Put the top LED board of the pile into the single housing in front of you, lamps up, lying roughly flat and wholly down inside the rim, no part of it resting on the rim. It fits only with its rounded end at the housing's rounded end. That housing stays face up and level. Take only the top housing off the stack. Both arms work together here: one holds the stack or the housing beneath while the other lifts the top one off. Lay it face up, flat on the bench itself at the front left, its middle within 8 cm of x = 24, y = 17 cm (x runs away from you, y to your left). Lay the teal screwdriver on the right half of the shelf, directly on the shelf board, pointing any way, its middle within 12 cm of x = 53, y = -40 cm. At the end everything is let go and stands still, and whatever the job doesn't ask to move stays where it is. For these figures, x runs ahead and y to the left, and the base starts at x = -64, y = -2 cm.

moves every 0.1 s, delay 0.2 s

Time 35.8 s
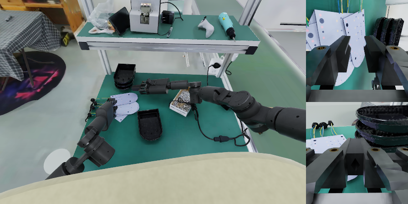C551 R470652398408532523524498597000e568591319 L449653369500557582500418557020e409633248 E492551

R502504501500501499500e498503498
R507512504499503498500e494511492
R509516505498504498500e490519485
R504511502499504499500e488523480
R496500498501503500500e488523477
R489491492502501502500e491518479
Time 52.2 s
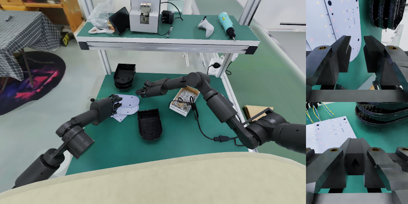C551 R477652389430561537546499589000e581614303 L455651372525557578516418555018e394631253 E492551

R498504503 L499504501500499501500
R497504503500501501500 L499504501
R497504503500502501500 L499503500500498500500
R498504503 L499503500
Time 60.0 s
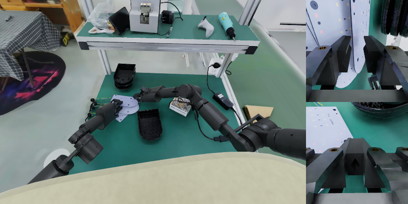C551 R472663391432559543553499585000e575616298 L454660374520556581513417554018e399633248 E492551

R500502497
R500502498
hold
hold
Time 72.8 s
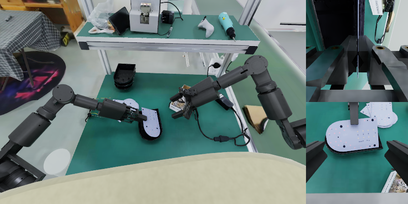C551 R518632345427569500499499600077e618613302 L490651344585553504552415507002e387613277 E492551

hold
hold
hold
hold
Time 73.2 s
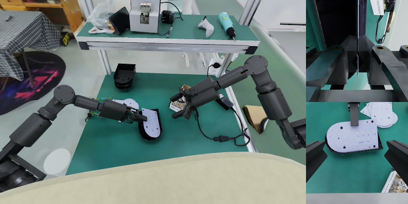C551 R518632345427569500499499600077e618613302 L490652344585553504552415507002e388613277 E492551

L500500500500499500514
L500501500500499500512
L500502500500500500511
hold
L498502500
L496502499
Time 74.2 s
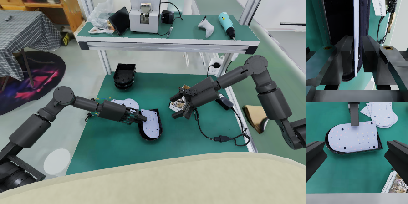C551 R518632345427569500499499600077e618613302 L488653344585553504552415508012e386614276 E492551

L493500499
L493499499
L492498499
L492497498
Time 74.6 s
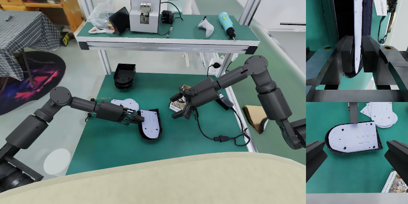C551 R518632345427569500499499600077e618613302 L485653343585553504552415508012e385614275 E492551

L486486498
L480476499500499501500
L480471509505498505516
L483469518508497509516
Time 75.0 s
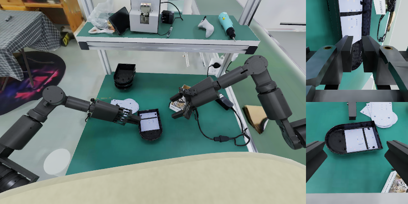C551 R518632345427569500499499600077e618613302 L479648342585553504552415508012e381612275 E492551

L486469525511497512512
L488470528512497513500
L489470530512496514500
L489469530513496514500
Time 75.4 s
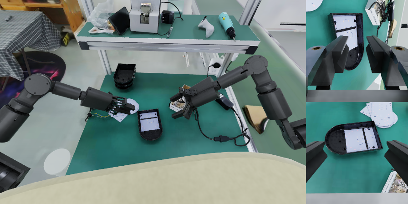C551 R518632345427569500499499600077e618613302 L473635351575564516565424500026e377605280 E492551

L489469530513496513500
L489469530512496513500
L494481517507498508500
L499493505503499502500
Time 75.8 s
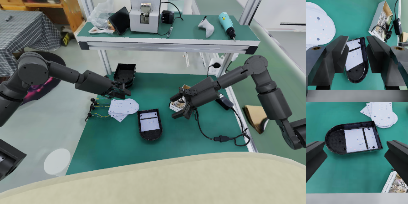C551 R518632345427569500499499600077e618613302 L468623364559574532579440492026e377596288 E492551

hold
hold
hold
hold
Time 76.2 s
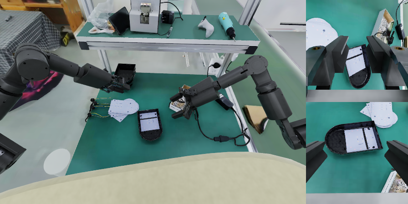C551 R518632345427569500499499600077e618613302 L468621365558574534581441491026e378592290 E492551

R498500503499501501500e499500501
R492501511499504502500e496501501
R484504522499508502500e492501501
R477507531498512503500e487502502
R473509540498515505500e484503501
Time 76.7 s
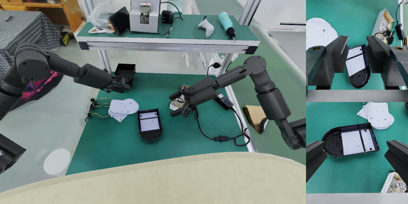C551 R515633350426567504506500600077e616613302 L468621365558574534581441491026e378592290 E492551

R470512546498518505500e482504501
R468514549499519505500e479503502
R468515550500519505500e477502502
R469516549501519505500e476502502
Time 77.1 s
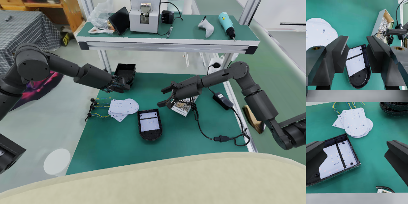C551 R502638369424562522531505595077e609614302 L468621365558574534580441491026e378592290 E492551

R469515546503517505500e475501501
R470513541505515505500e475501501
R470510536506514505500e476500500
R471506529507512505500e476499500
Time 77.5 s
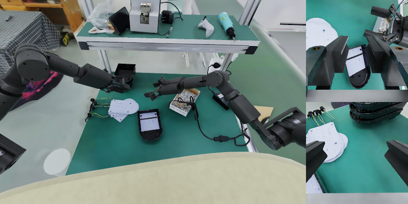C551 R489644389428555543555505584077e599615303 L468621365558574534580441491026e378592290 E492551

R472502523507509505500e478499500
R473499517508506504500e480498500
R475497511508504504500e483498500
R479495506506503504500e486498499
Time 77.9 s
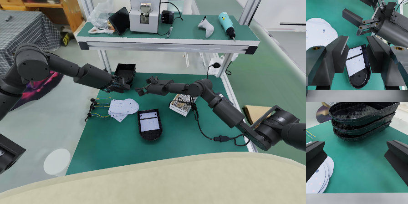C551 R478646399432544558566502575077e591615303 L468621365558574535580441491026e378592290 E492551

R484496503504502503500e490499500
R490497501503501501500e494499500
R496499500e498500500
hold
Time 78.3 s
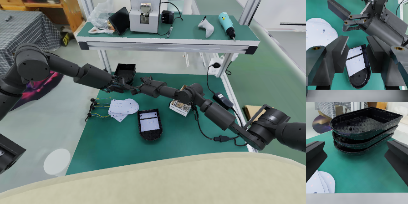C551 R471645401432538563568500573077e586615302 L468621365558574535580441491026e378592290 E492551

hold
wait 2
L499502506501499500500e502500501
L495507523503496502500e506499502
L490513543506493505500e513498505
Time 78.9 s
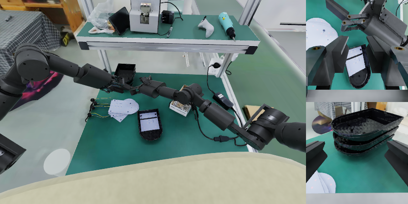C551 R471645401433537564568499573077e585614302 L468621366558574535580441491026e379592290 E492551

L484517559509490508500e518497507
L478520568511489511500e522496508
L473521570513491514500e525495508
L470520567515493517500e527495508
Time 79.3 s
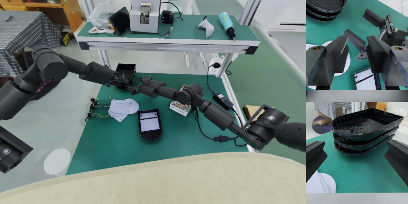C551 R471645401433537564568499573077e585614302 L460629389543575551587452497026e385592292 E492551

L470517561515495519500e527495507
L473512552514498520500e527493506
L478507541512500520500e525493505
L484505531510502518500e521494504
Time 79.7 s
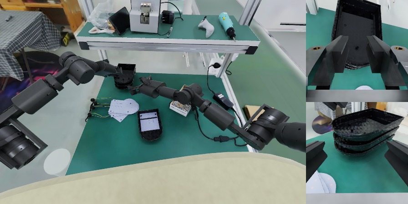C551 R471645401433537564568499573077e585614302 L447637415519570569597478496026e396590295 E492551

L491502522508503514500e515495502
L496501512505502508500e509497501
L499500504502501503500e504499501
hold
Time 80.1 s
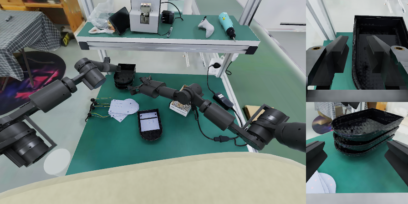C551 R471645401433537564568499573077e585614302 L442638425507564576600499492026e402588297 E492551

hold
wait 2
R498505502499500499500 L500502500
R496509505 L500504501
R495510505499500499500 L500505501
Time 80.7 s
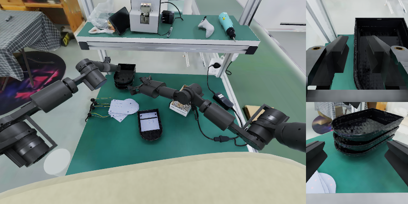C551 R471646402433538564569499573077e585614303 L442638425507564577600500492026e403588297 E492551

R495509505498500498500 L500505501500499500500
R495508504 L500504501
R495507504 L500504500
R496507503499499499500 L500503500
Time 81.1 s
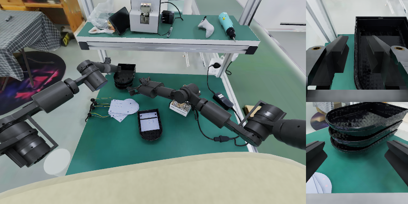C551 R469649404434541563569499573077e582611305 L442640426506564577600500492026e404588297 E492551

R497506503 L500503501
R497505503499500499500 L500503501
R497505502 L500503500
R497503502
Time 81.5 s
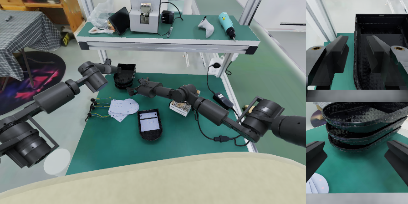C551 R468653405434543562568499573077e580609307 L442641426506564577600500492026e404588297 E492551

R498503502 L500502500e500496502
R497502502 L500503500e501496502
R498502502 L499503500
R498502502 L500503500
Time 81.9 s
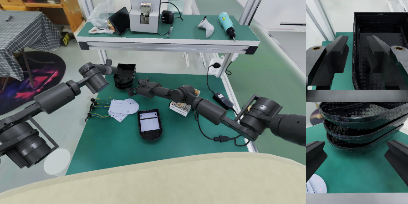C551 R467654406434543562568499573077e578607307 L442643426506564577600500492026e404588297 E492551

R498502501 L500503500
R498502501 L500503500
R498502502 L500502500
R498502502 L500502500
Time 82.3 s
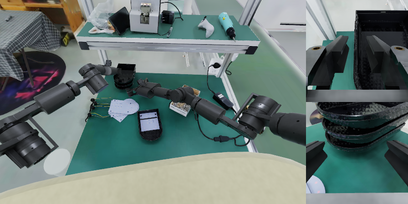C551 R466656406434543562568499573077e577606308 L442643426506564577600500493026e404588297 E492551

R498502501 L500503500
R498502501 L500503500
R497502501 L500502500
R498502502 L500502500
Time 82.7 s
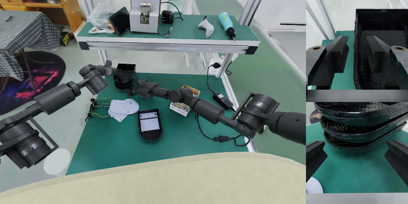C551 R465657407434543562568499573077e575605308 L442645426506564577600500493026e404588296 E492551

R498502502 L500502500
R498501501 L500502500
L500502500499500501474
L500501500499500501474
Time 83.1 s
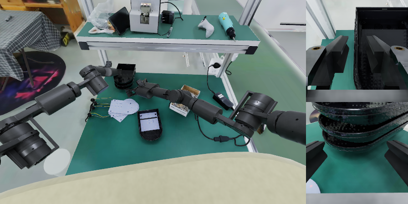C551 R464657408434543562568499573077e573604308 L442645426506564577600500493026e405588296 E492551

L501500500500500500483
hold
hold
hold
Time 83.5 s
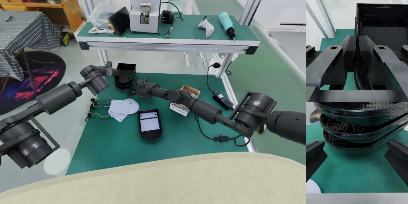C551 R464657408434543562568499573077e573604308 L442646426505564576600500493004e405588297 E492551

R500500501
R498500502
R497500502
R498500502
R498500502
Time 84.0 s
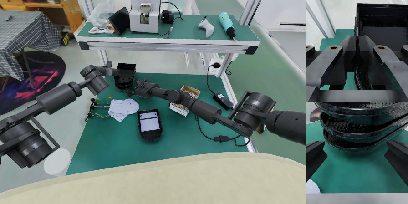C551 R463658408434543562568498574077e572604308 L442646426505564576600500493004e405588297 E492551

R498500502
R497500502
R498500502
R498500502
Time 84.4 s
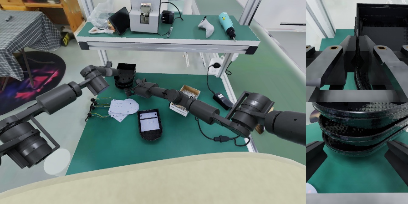C551 R463658409434543562568498574077e569603308 L442646426505564576600500493004e405588297 E492551

R498500502
R497500502
R497500501
R497500501
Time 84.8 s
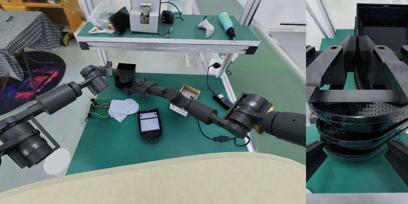C551 R462657411434543562568498574077e566603307 L442646426505564576600500493004e405588297 E492551

R498500502
R498500502
R498500501
R497500501
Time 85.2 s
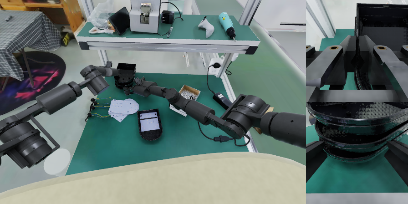C551 R461657411434543562568498574077e564602306 L442646426505564576600500493004e405588297 E492551

R500500500
R500500500
R501500501
hold
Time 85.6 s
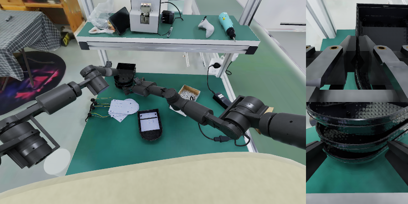C551 R461657412434543562568498573078e562601306 L442646426505564577600500493004e405588297 E492551

hold
hold
R499500501 L500496500
R498501501 L500493500
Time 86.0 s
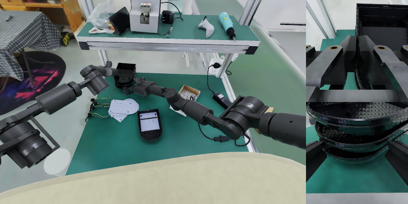C551 R461657412434543562568499573078e562601306 L442646426505564577600500493004e405588297 E492551

R498500501 L500491500
R498500501 L500489500
L500488500
R499499501 L499488499
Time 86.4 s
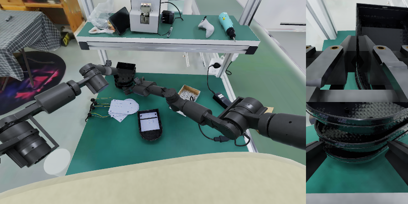C551 R460658412434543562568498574078e560601306 L441643426505565576600501493003e404587297 E492551

L499488500
L498490500
L499491500
L499492500
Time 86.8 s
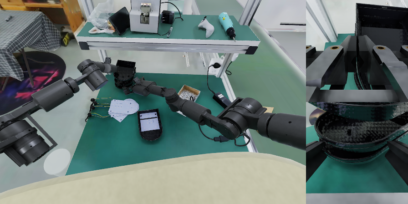C551 R460658412434543562568499573078e559600305 L442638425506564576600501492003e403586297 E492551

L499493499
R500500501 L497494498
R499500501 L497495498
L497496498
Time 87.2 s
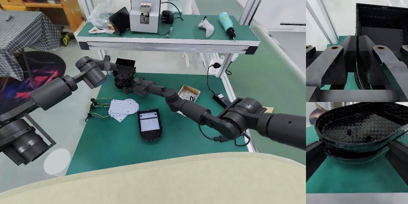C551 R460658412434543562568498574078e559600305 L442635425506564576600501492003e402586297 E492551

L498495499
L498496499
L498496499
L498497499
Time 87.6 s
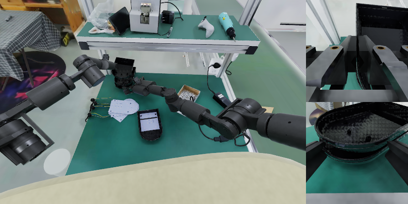C551 R460658412434543562568499573078e558600305 L441634424506564576600501492003e401586297 E492551

L498497499
L498497499
L498497499
L499496499
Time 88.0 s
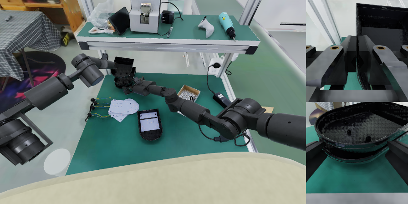C551 R460658413434543562568499573078e558600305 L440632424506564576600501492003e400586297 E492551

L499496499
L498497499
L498497499
L498497499
